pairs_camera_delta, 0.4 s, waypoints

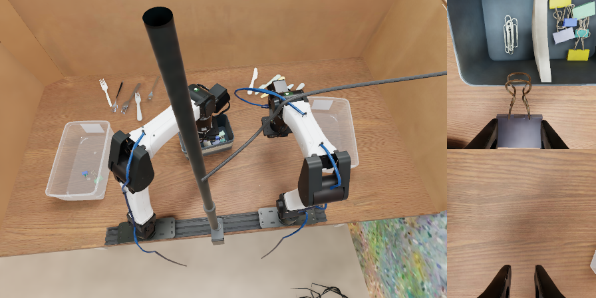R 181 -54 926, 1 32 95, 99 -10 2, 19. L -74 -35 907, -7 38 92, 98 -16 15, 31. Camera 965, -2 -46 -89

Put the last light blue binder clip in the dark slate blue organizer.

R: position x=+0 y=+0 z=+0 rotation rx=+0.0 ry=+0.1 rz=+0.0 grip=+1 | L: position x=+40 y=-64 z=+61 rotation rx=+2.6 ry=-3.8 rz=-1.9 grip=-4
